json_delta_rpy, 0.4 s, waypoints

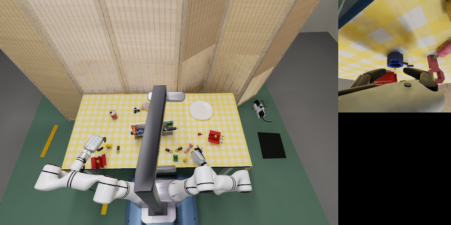R 292 -305 41, 57 -42 -71, 59 81 0, 31, tips -7 73 133, -6 127 140, -14 89 85, -32 88 81, -51 93 79. L 331 373 193, 19 -32 -93, 87 -39 31, 31, tips 13 68 134, 16 123 140, 20 86 84, 37 87 77, 56 94 73. Camera -163 -44 1365, 53 -3 -85, -5 -100 1

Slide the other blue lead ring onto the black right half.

{"right": {"position": {"x": -0.6, "y": 1.2, "z": -29.7}, "rotation": {"roll": 0.2, "pitch": -0.1, "yaw": 0.1}, "grip": 0.36, "thumb": {"thumb_x": 0.0, "thumb_y": 0.7, "thumb_z": -0.2}, "index": {"index_x": 0.0, "index_y": -0.7, "index_z": -0.2}, "middle": {"middle_x": 0.0, "middle_y": 0.0, "middle_z": 0.1}}, "left": {"position": {"x": 0.0, "y": -0.1, "z": 0.2}, "grip": 0.36, "thumb": {"thumb_x": 0.0, "thumb_y": 0.3, "thumb_z": -0.1}, "index": {"index_x": 0.0, "index_y": -0.1, "index_z": 0.0}, "middle": {"middle_x": 0.0, "middle_y": 0.0, "middle_z": -0.1}}}
